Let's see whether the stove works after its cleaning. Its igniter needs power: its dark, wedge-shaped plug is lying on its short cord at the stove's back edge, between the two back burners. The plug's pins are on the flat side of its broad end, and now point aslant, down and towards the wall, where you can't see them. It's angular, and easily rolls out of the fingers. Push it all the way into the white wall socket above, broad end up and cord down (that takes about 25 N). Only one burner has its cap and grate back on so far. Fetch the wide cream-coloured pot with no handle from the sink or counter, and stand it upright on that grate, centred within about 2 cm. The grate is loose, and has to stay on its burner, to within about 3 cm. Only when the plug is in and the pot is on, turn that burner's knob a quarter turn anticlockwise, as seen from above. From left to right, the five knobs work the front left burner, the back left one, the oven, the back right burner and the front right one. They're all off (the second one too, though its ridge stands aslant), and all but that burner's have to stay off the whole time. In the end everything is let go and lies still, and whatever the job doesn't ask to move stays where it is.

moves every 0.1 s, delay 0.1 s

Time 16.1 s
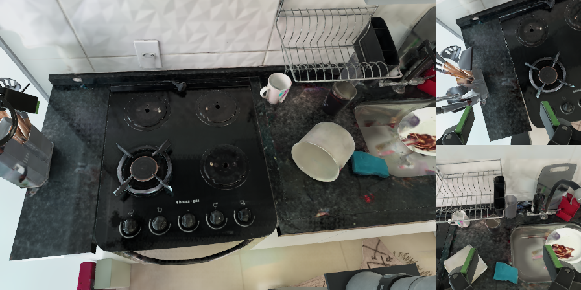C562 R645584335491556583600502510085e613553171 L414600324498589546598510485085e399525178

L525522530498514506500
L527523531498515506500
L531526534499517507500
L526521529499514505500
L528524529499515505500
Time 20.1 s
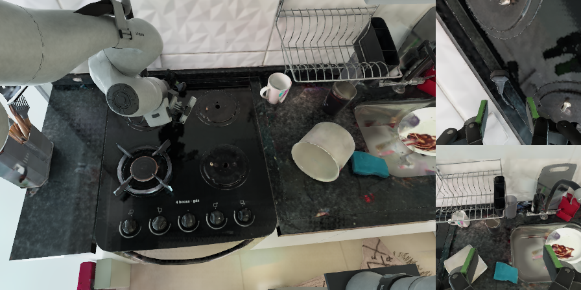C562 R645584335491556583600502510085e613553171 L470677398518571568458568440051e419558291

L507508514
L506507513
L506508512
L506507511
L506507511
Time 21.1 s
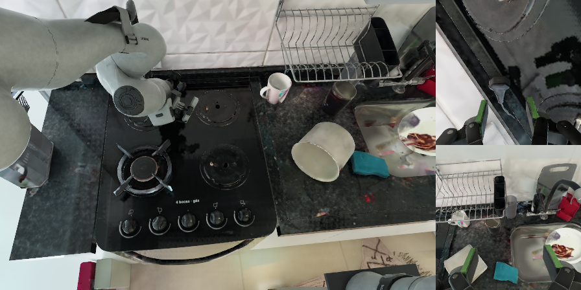C562 R645584335491556583600502510085e613553171 L472682403518570569457569441051e419565294

L504499504
L503499503
L502500501
hold
hold
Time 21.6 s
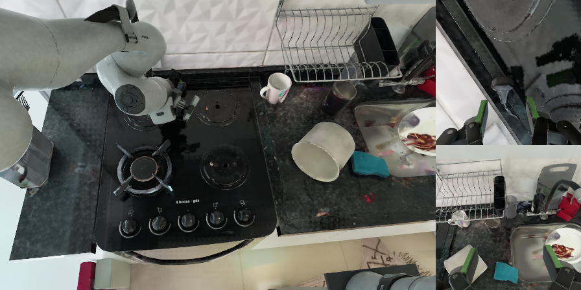C562 R645584335491556583600502510085e613553171 L472682404518570569457569442051e419566294

hold
hold
hold
hold
L501501502
L502502504
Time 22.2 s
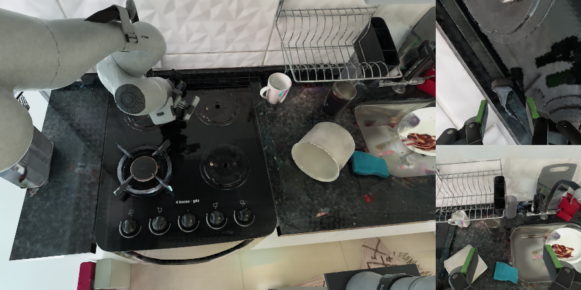C562 R645584335491556583600502510085e613553171 L473682404519570569457569442051e419566294

L504504507
L504505508
L504506509
L504506509
L505506509
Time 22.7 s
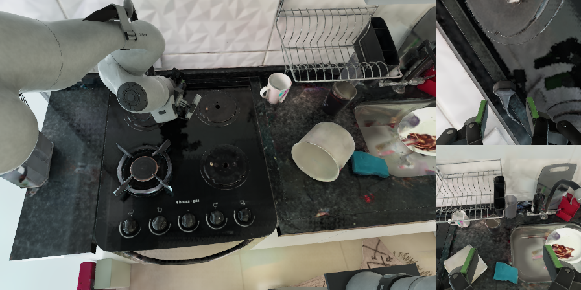C562 R645584335491556583600502510085e613553171 L474683405519570568457569441051e420569295

L506505509
L506505509
L505505508
L504506508
L503507508
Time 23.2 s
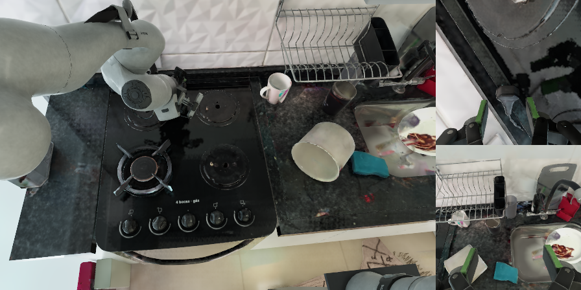C562 R645584335491556583600502510085e613553171 L476684408519570568457569441051e421573296

L503506507
L503507507
L503507508
L502506507
L501505505
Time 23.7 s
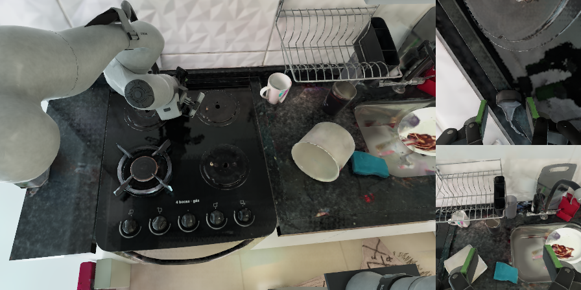C562 R645584335491556583600502510085e613553171 L477686410519571568457569441051e422576296

L501503503
L501501502
hold
hold
hold
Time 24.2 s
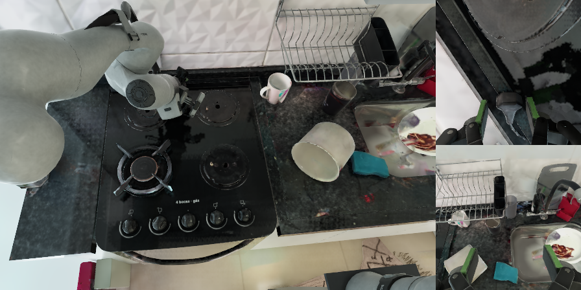C562 R645584335491556583600502510085e613553171 L477687411519570568457569441051e423578297

hold
hold
hold
hold
L499502501
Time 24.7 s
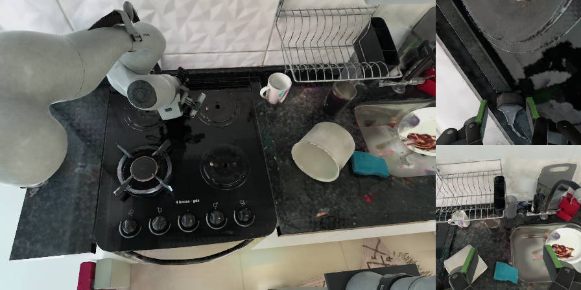C562 R645584335491556583600502510085e613553171 L477687411519570569456569442051e424578296

L500503502
L501503502500500500494
L501503503500500500494
L501503502500501500491
L502502502500501500495
L501502502500501501490
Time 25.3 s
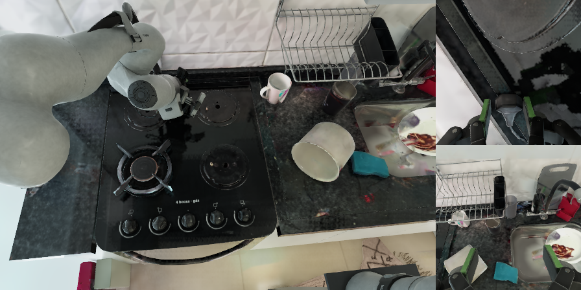C562 R645584335491556583600502510085e613553171 L477688412519570569457569441042e424579296

L501501502500501501494
L501500501500501501488
L500500502501501501490
L500500502501501501465
L500500502501501501465
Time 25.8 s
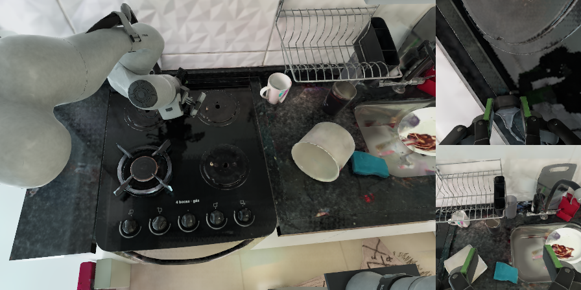C562 R645584335491556583600502510085e613553171 L477689412519571568457569441035e424580297

L500500502501501501465
hold
hold
hold
hold
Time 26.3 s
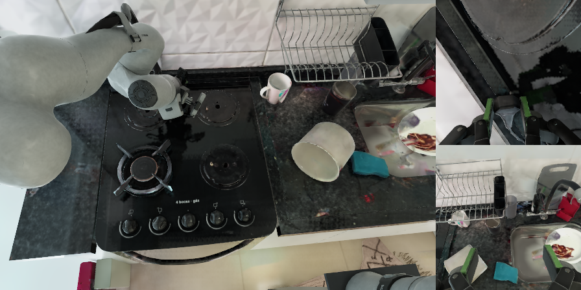C562 R645584335491556583600502510085e613553171 L477689412519571568457568441035e424580297

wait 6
L497494499
L495487497
L494486498503494497490
L493484499506486493490
L492484499508480490490
L491485498509476489490
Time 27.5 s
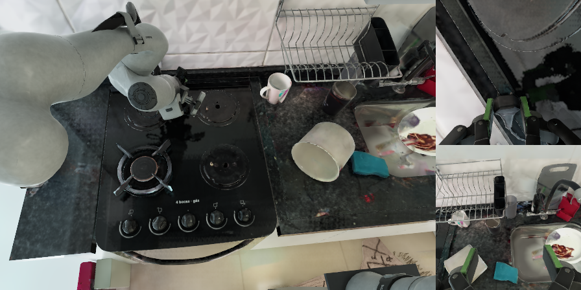C562 R645584335491556583600502510085e613553171 L477687413518568571461571442035e423579296

L488484498510475488490
L486483498510475488490
L483482498510474488490
L481482498511474488490
L479481497511474489490
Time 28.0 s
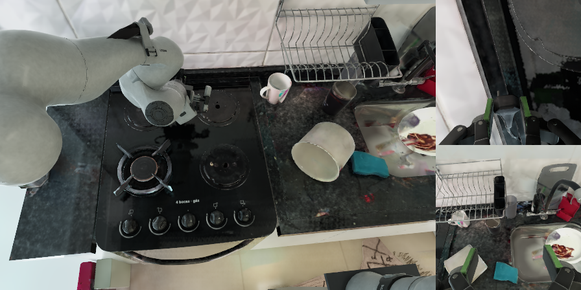C562 R645584335491556583600502510085e613553171 L477686414506558581490581443035e424575295

L477482497511474489490
L478484494509476486490
L479485490508479483490
L480485488507482479490
L480484487508484478490
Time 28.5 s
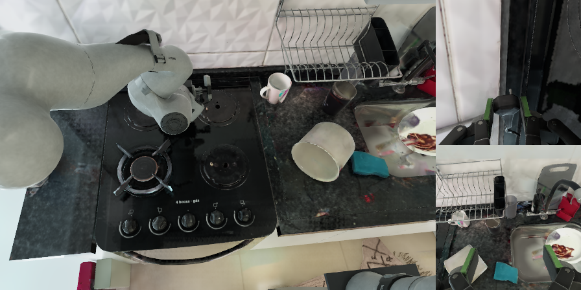C562 R645584335491556583600502510085e613553171 L472682417492548588518587454035e426573294

L481483486508486477490
L481483486508487476490
L481482485508487475490
L481481485508487475490
L482481484509487475490
